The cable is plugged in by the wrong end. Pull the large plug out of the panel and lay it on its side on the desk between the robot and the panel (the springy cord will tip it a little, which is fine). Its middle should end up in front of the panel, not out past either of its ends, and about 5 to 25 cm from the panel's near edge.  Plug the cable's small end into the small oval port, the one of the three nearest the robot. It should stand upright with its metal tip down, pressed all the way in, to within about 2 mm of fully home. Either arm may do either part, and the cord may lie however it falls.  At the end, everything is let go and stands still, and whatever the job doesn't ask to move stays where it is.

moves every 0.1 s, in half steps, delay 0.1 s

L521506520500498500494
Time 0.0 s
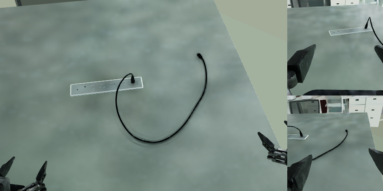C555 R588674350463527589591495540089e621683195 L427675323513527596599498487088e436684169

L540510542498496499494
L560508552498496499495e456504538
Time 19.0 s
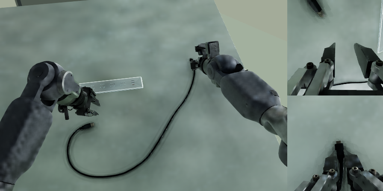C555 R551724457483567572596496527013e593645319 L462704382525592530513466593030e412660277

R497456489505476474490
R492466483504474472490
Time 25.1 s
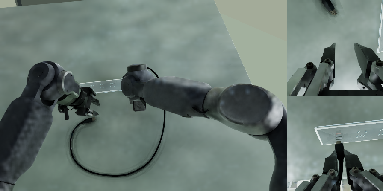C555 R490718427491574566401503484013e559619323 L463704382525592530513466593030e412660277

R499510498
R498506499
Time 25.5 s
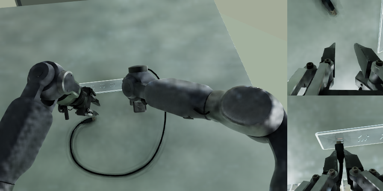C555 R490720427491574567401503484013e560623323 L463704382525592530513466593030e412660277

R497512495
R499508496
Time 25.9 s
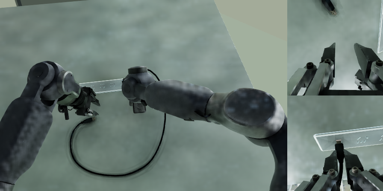C555 R489721427490574566401501484013e561625323 L463704382525592530513466593030e412660277

R503508497e512522501
R504510495
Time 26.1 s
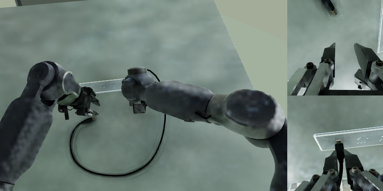C555 R489721427490574566401502484013e562627323 L463704382525592530513466593030e412660277

R503510497
R503512497
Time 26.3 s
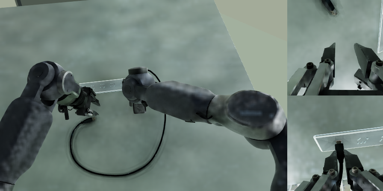C555 R489721427490574566401501484013e563628323 L463704382525592530513466593030e412660277

R503514497
R501514496e504524499
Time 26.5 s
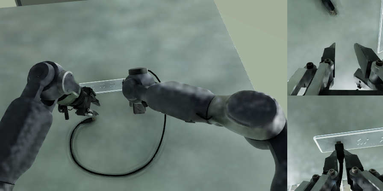C555 R489722427490574566401501484013e563629323 L463704382525592530513466593030e412660277

R502518494e507528498
R502520492
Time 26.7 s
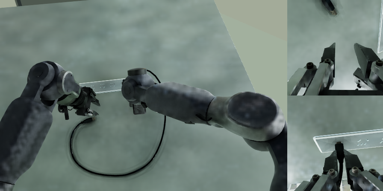C555 R489722427490574567401502484013e563630323 L463704382525592530513466593030e412660277

R504514495
R504514495
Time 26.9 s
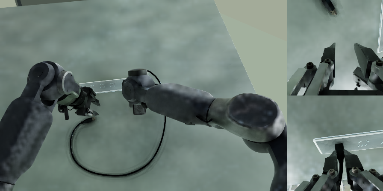C555 R489723427490574567401501484013e563631323 L463704382525592530513466593030e412660277

R504514495
R504514495
R504514495
R504514495
R504514495
R504514495
R504514493
R504514493
R504514495
R504514495
R504514493
R501508496
R501502498
R501504498498498499520
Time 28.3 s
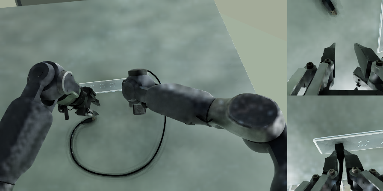C555 R489723427490574566401501484013e563631323 L463704382525592530513466593030e412660277

R501504498498498499520
R501504498499500498517
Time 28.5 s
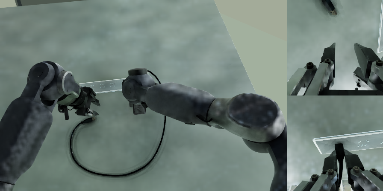C555 R489723427490575566401501483026e563631323 L463704382525592530513466593030e412660277

R501502498501500498506
R497502497
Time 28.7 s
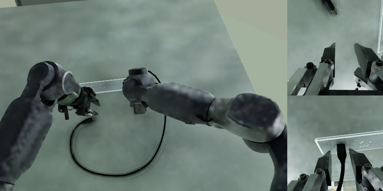C555 R490723427491575566401502484031e563631323 L463704382525592530513466593030e412660277

R495502495
R499502498
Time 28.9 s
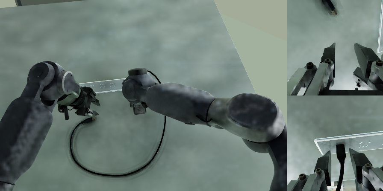C555 R490723427491575566401502484031e563631323 L463704382525592530513466593030e412660277

hold
R501488488
R503474476
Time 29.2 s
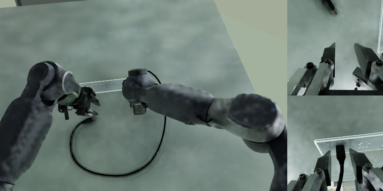C555 R490723426491575566401502483031e564631323 L463704382525592530513466593030e412660277

R499460466e542488505
R496454462e545490504
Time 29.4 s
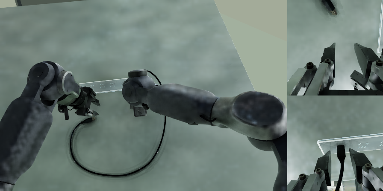C555 R491721424492575566401503484031e566629324 L463704382525592530513466593030e412660277

R488452447
R486448438
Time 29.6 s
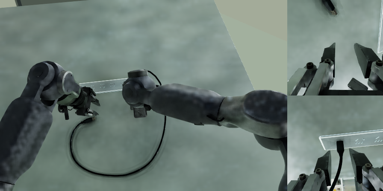C555 R491717419492575566401503484031e571628324 L463704382525592530513466593030e412660277

R483442433
R486442432
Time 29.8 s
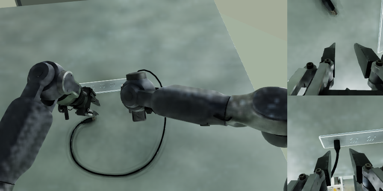C555 R490711411492575566401503484031e575625324 L463704382525592530513466593030e412660277

R484442431e531486500
R484440431e527492499
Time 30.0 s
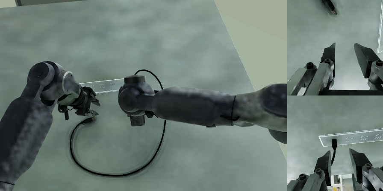C555 R489705404492575566401504484031e577623324 L463704382525592530513466593030e412660277

R487464459
R492486485
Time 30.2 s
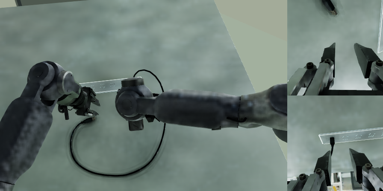C555 R488702400491575566401503484031e579622324 L463704382525592530513466593030e412660277

R502494501
R500494500
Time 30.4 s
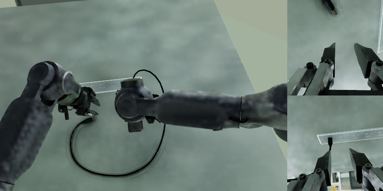C555 R487701399491575566401503483031e579622324 L463704382525592530513466593030e412660277

R499496502
R499496502
R499496502
hold
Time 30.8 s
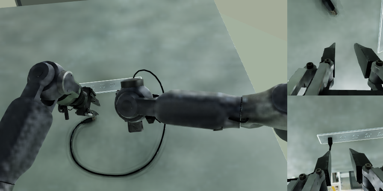C555 R487701399491575566401502483031e579622324 L463704382525592530513466593030e412660277

hold
hold
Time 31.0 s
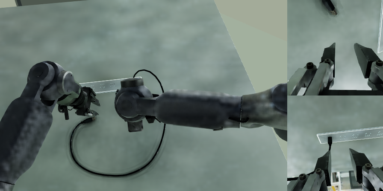C555 R487701399490575566401502483031e579622324 L463704382525592530513466593030e412660277

hold
hold
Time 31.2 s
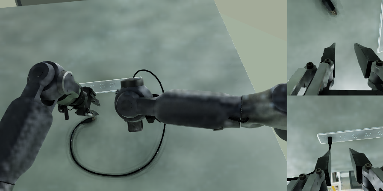C555 R487701399490575566401502483031e579622324 L463704382525592530513466593030e412660277

hold
hold
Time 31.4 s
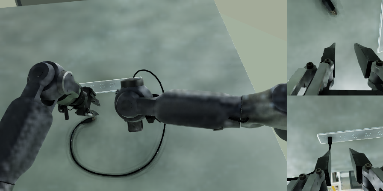C555 R487701399490575566401502483031e579622324 L463704382525592530513466593030e412660277

hold
hold
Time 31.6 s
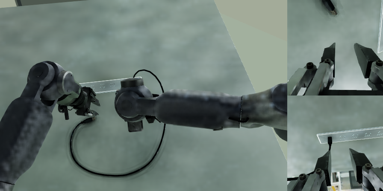C555 R487701399490575566401502483031e579622324 L463704382525592530513466593030e412660277

hold
hold
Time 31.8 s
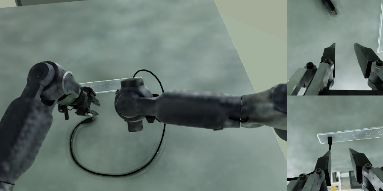C555 R487701399490575566401502483031e579622324 L463704382525592530513466593030e412660277

hold
hold
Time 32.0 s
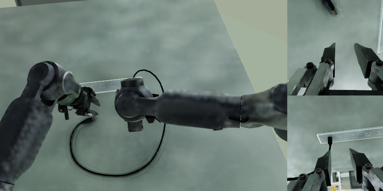C555 R487701399490575566401502483031e579622324 L463704382525592530513466593030e412660277

done
